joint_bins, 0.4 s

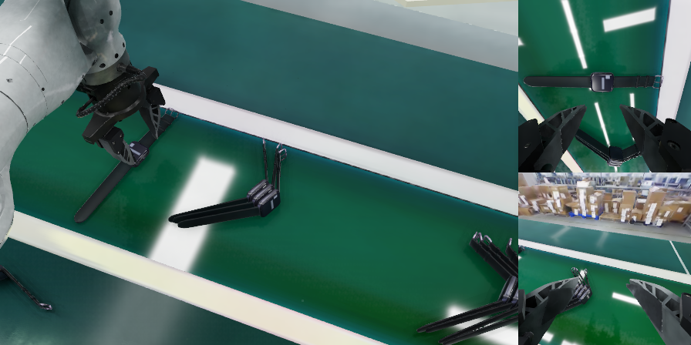R joints -91 -83 117 -119 -27 52 61, 466 -296 153, 80 22 -56, 26 -96 -1, 79. L joints 21 -53 -24 -32 -171 19 85, 513 363 49, -5 -22 -97, 98 -19 0, 52. Camera 96 15 784, 50 19 -85, 36 -93 0

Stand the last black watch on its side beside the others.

128 128 128 128 128 128 128 255 128 129 135 129 141 127 117 173
